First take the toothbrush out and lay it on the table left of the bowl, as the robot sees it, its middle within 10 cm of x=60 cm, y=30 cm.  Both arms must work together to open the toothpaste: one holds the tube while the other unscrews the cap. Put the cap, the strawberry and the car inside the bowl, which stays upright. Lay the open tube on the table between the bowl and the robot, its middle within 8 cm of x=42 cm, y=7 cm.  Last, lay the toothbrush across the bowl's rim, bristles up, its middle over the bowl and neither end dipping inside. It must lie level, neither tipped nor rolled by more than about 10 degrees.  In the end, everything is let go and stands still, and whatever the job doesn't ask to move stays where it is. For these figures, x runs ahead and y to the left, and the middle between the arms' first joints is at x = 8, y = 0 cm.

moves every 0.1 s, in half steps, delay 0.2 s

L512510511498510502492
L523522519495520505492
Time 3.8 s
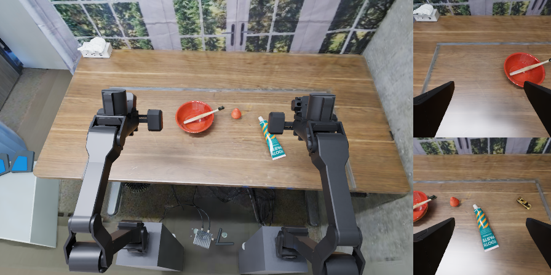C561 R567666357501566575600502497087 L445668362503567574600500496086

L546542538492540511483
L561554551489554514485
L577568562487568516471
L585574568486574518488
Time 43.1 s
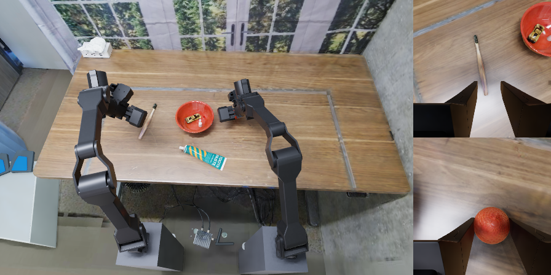C561 R531730405488587547597500523037 L430695381523587544589500454028

R500502500500500500464
R500500500500500500464
hold
hold
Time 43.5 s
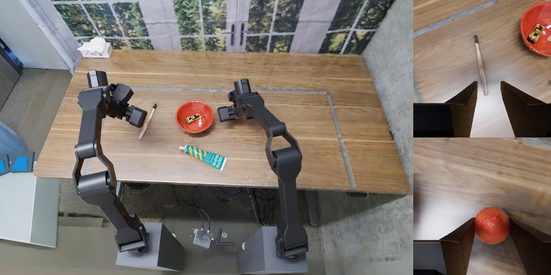C561 R531730405488588547597500523037 L430695381523587544589500454028

hold
hold
R500482498
R501464494
R502430488500492502490
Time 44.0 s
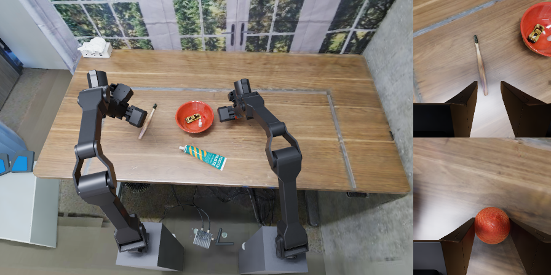C561 R531730405489588546597500524037 L430695381523587544589500454028

R503406484500486502490
R488402479500486502490
R472410476498486502490
R433442468497484504490
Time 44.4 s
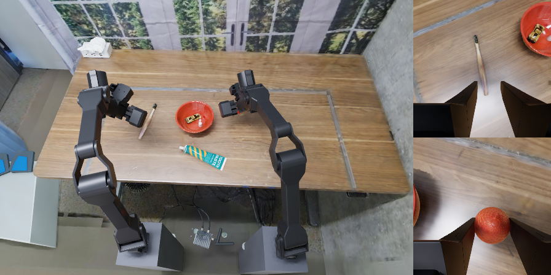C561 R531713403485588546595501530037 L430695381523587544589500454028

R405466465497484504490
R379490462497484504490
R371496462497482504490
R373500463499482504490
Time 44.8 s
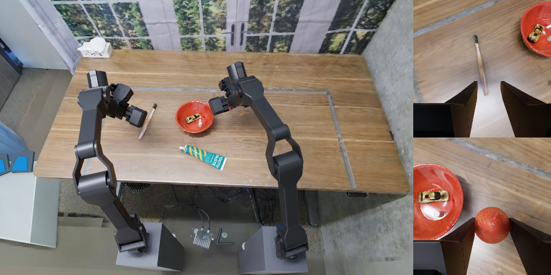C561 R517705397479588542592503539037 L430695381523587544589500454028

R375502461498482502490
R401522474498486502490
R421538486500488502490
R455566501500488502490
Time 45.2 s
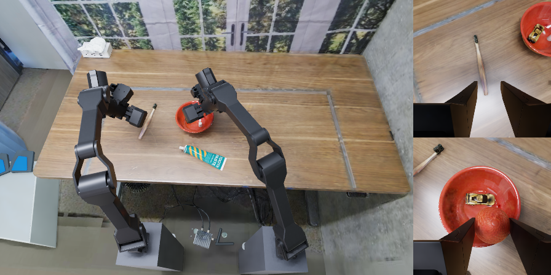C561 R492705390472588538586506551037 L430695381523587544589500454028

R477582512498488502490
R492576511498494502490
R498562508
R498542502
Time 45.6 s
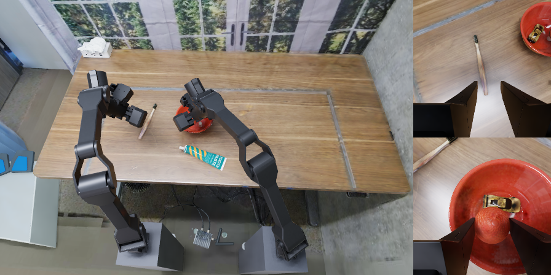C561 R484719390468588535582507557037 L430695381523587544589500454028

R498530500
R500514502500500500517
R500504500500500500517
R500500500500500500517
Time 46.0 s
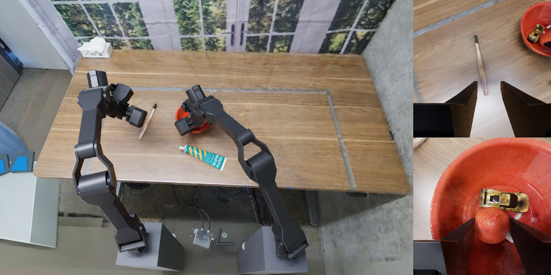C561 R483727390468588534582508557037 L430695381523587544589500454028

hold
hold
hold
hold
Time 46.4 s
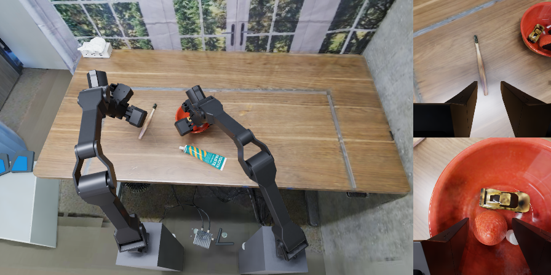C561 R483727390468588534582508557052 L430695381523587544589500454028

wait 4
R502484498 L501514506498496500500
R505468495 L500524512496492501500
R510442490502502498500 L504550523491486502500
R513420486502506498500 L502568529491482502500
R533422480502508500500 L504570531491484502500
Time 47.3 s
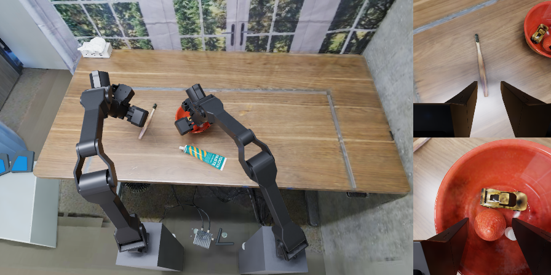C561 R484723389468588534582508557052 L430698383521588544591500457028

R549432477504510501500 L502562529491484502500
R583460470504512499500 L502544521493488503500
R607476464503514496500 L501532515496492501500
R620484460505516497500 L500514508
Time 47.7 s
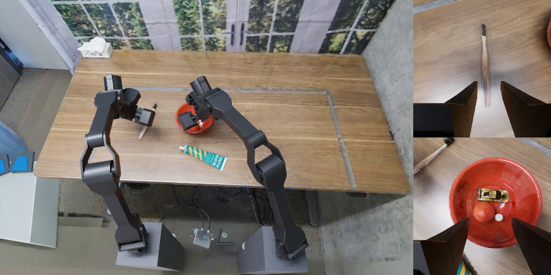C561 R491709385470588538585506553052 L431711388514591540595499468028

R622484461505516497500 L500504502
R622484459504514499500
R624482459504514499500
R618484460504514499500
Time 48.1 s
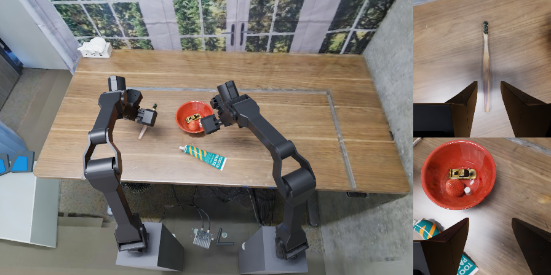C561 R515704378476587543590503543052 L432714389513591539595499470028

R613486463504514499500
R594486470502512498500
R576488474502508498500
R553492482502506498500
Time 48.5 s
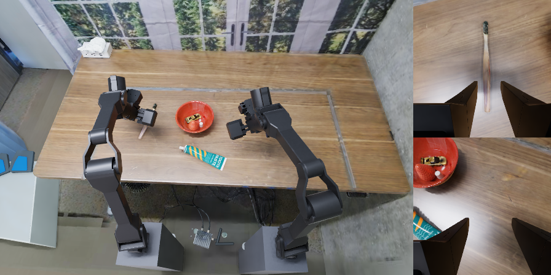C561 R541700370482585549594501533052 L432714389513591539595499470028

R537496487
R515496495
R505498497
hold
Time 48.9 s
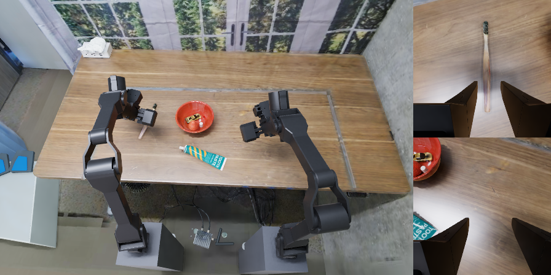C561 R549699368483585550595501531052 L432714389513591539595499470028

hold
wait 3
L501514504
L502530511
L505556517
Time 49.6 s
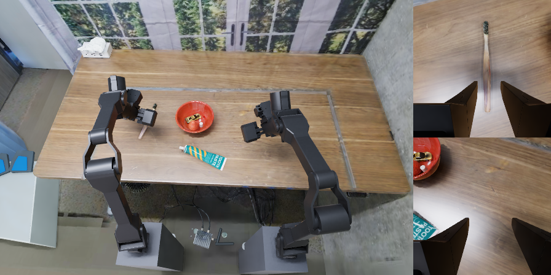C561 R548699367483585550595501531052 L432715389513591539595500470028

L508572522
L509568524
L506556522
L505538515
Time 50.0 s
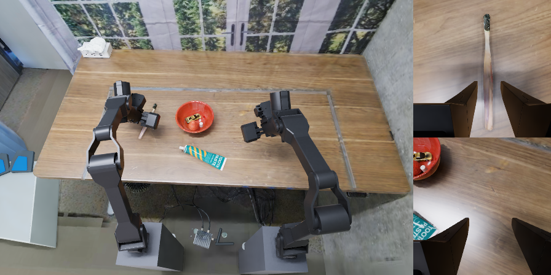C561 R548699367483585550595501531052 L433727393513591539595499470028

L504526511
L501512506500500500471
L499504504500500500471
L502502500500500500485
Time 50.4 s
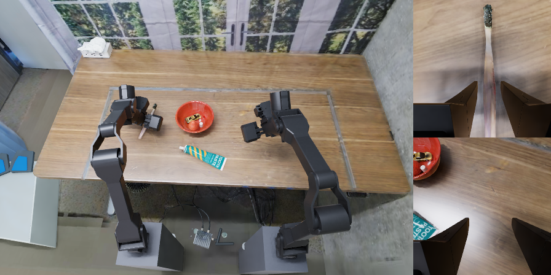C561 R548699367483585550595501531052 L434733395513591539595499470015

L502502500500500500489
L500500500500500500489
L500500500500500500489
hold
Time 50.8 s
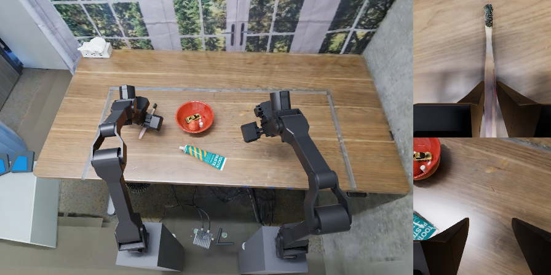C561 R548699367483585550595501531052 L434733396513591539595500470011

L500486498
L500468498500502502490
L500434498500508502490
L500412498502514502490
L513406498502518502490
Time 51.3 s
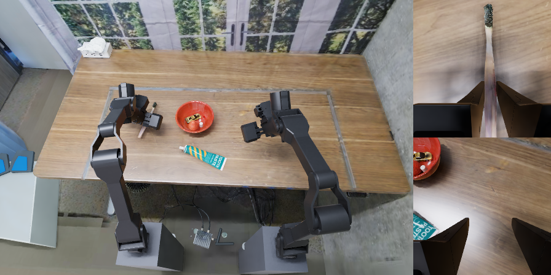C561 R548699367483585550595501531052 L434729395513591539595500469011

L525410499502518502490
L557438501502518502490
L581466502502520502490
L611494504502522502490
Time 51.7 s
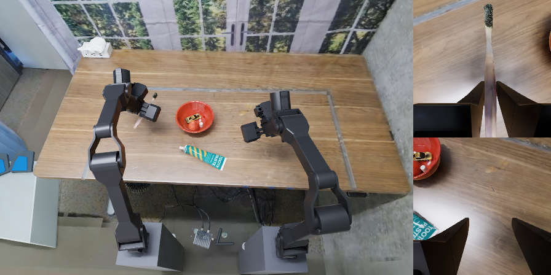C561 R548699367483585550595501531052 L438709396516591538590502457011

L624504504501522504490
L624510504501522504490
L619510505502522502490
L599506505502518502490
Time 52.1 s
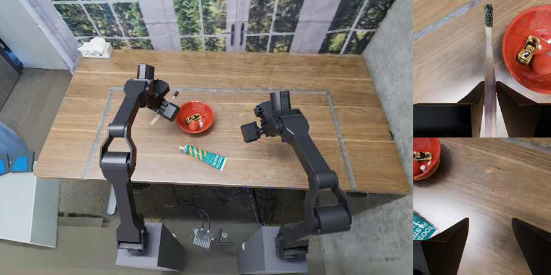C561 R548699367483585550595501531052 L462709396520591536582505443011

L583506504502514502490
L556504503502510500490
L538504503502506500490
L516502501
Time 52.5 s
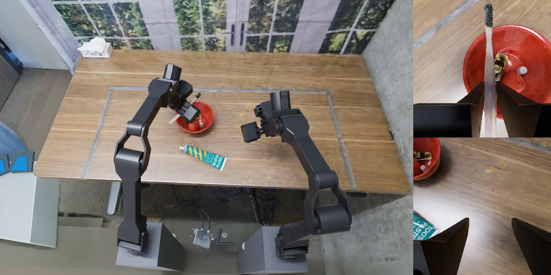C561 R548699367483585550595501531052 L479711397522591535576506435011

L506502501
hold
hold
hold
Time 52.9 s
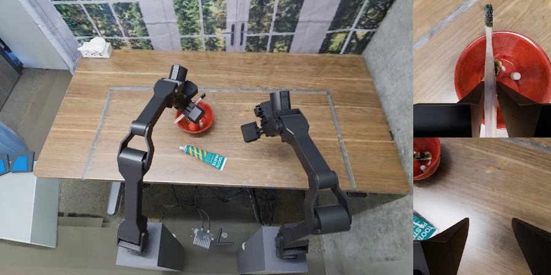C561 R548699367483585550595501531052 L481711397523591535575507434011

hold
L502514502498510502490
L503522507500522502490
L503530507500522502490
L503530505500518500490
L502526502500508500490
L502522500
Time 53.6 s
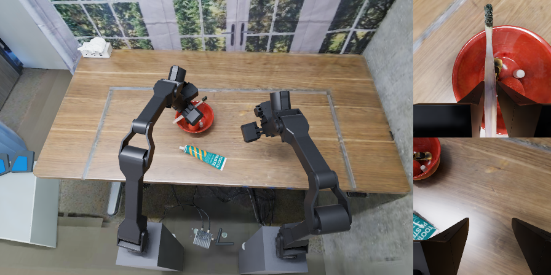C561 R548699367483585550595501531052 L481715398526591532567507426011

L502510502500500500517
L500502502500500500517
L500500500500500500516
hold
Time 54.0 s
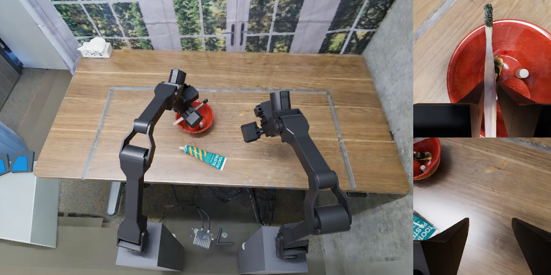C561 R548699367483585550595501531052 L481719398527591531565507424021

hold
hold
L500484500
L498470498
L494444489
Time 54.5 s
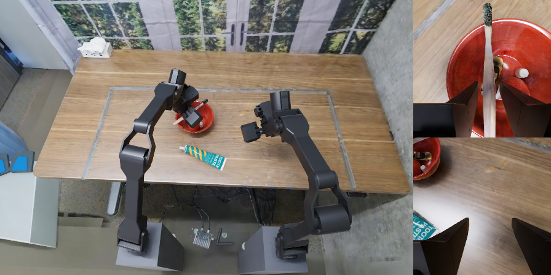C561 R548699367483585550595501531052 L481718398527591531565506424027

L490430478
L486428456505502495500
L484436436510502490500
L483458433511502488500
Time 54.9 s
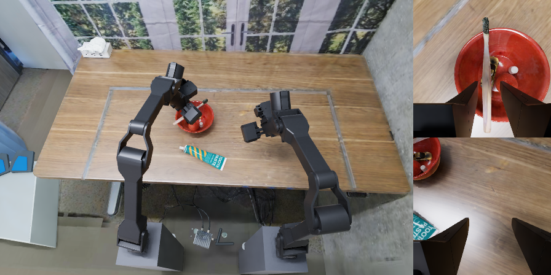C561 R548699367483585550595501531052 L479706393528591532565506424027

L483470440508502489500
L488482457505502493500
L492488470505500495500
L497494485
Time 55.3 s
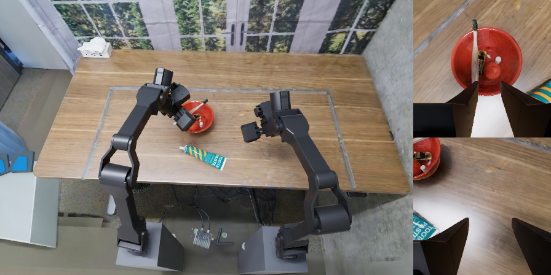C561 R548699367483585550595501531052 L476699383534587537565506424027

L499498496
hold
hold
hold
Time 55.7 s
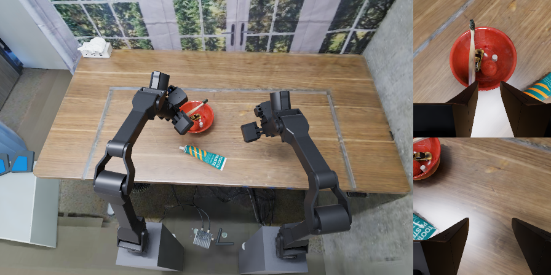C561 R548699367483585550595501531052 L476698380535585539565507424027

hold
hold
hold
hold
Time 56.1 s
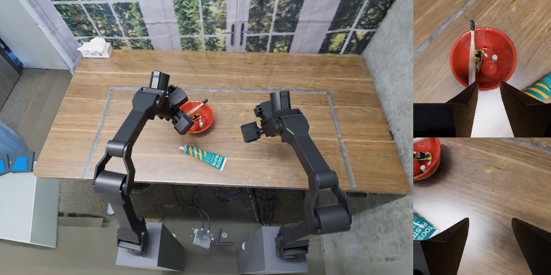C561 R548699367483585550595501531052 L476697380536585539565507424027

hold
hold
hold
hold
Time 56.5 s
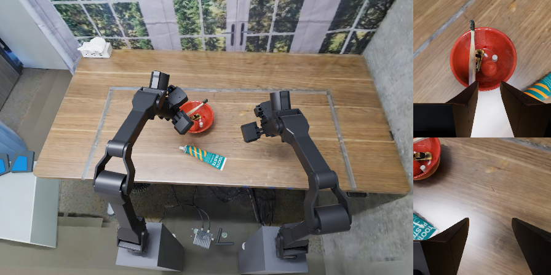C561 R548699367483585550595501531052 L476697380536585539565507424027

hold
hold
hold
hold
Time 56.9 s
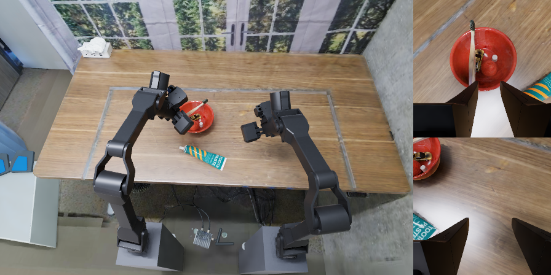C561 R548699367483585550595501531052 L476697380536585539565507424027

done
